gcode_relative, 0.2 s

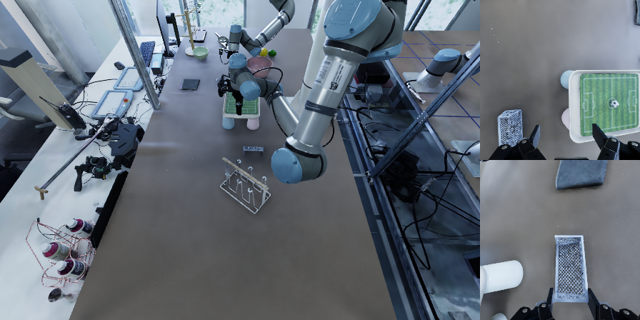R 508 -297 59, 14 40 -90, 14 -91 -38, 55. L 417 210 206, -1 -20 -98, -2 -98 20, 88. Camera 376 1125 1004, 3 -58 -81, -100 -4 -1

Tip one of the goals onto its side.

T1 G91 G1 X1.6 Y-8.7 Z3.4 A-1.1 B1.3 C0.7 S14.8
